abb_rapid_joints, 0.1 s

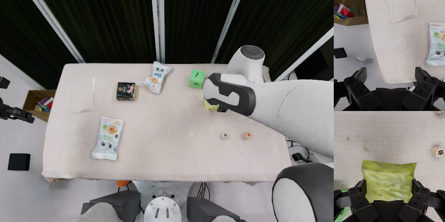R joints 0 18 4 -126 1 141 47, 540 -209 99, -6 2 -100, -100 -2 6, 73. L joints 9 -20 29 -143 12 125 -13, 336 523 267, 1 1 -100, -4 -100 -1, 85. Camera 192 1 853, 35 3 -94, 9 -100 0
T_ROB_R: MoveAbsJ [0.5,18.4,3.5,-126.1,0.7,141.3,46.9], vmax, fine, tool0;
T_ROB_R: g_MoveTo 72.6;
T_ROB_L: MoveAbsJ [9.3,-20.2,28.6,-143.0,12.1,125.0,-13.1], vmax, fine, tool0;
T_ROB_L: g_MoveTo 84.9;

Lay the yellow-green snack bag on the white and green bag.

T_ROB_R: MoveAbsJ [2.7,16.4,5.3,-129.2,-1.8,144.3,45.3], vmax, fine, tool0;
T_ROB_R: g_MoveTo 62.6;
